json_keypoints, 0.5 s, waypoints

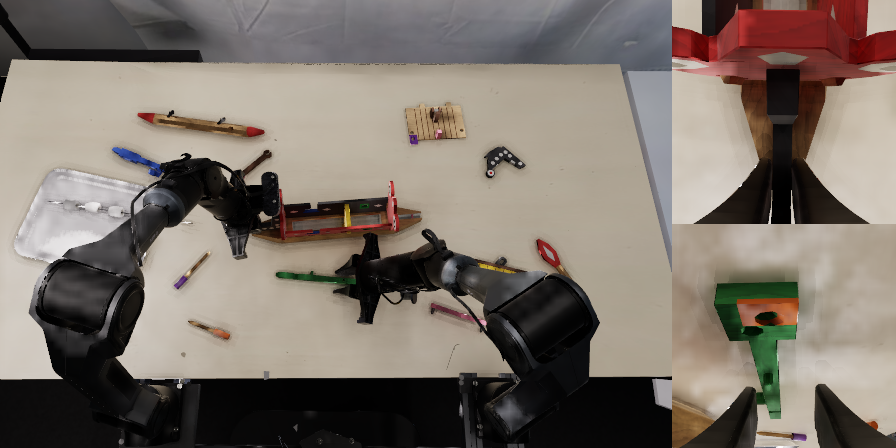R 221 -29 30, 5 64 -76, -100 9 1, 30. L 325 138 57, 2 -26 -97, -100 -9 1, 9. Camera 7 2 933, 34 -2 -94, 0 -100 2
{"right": {"points": [215.6, -105.8, 121.5, 246.3, -30.9, 29.4, 196.1, -26.4, 30.1]}, "left": {"points": [323.0, 169.7, 172.4, 310.7, 137.0, 56.7, 339.6, 139.7, 56.5]}}

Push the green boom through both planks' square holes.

{"right": {"points": [222.2, -90.3, 107.3, 255.6, -15.8, 15.9, 206.1, -11.0, 15.3]}, "left": {"points": [323.0, 169.7, 172.4, 315.1, 137.5, 56.6, 335.1, 139.3, 56.5]}}
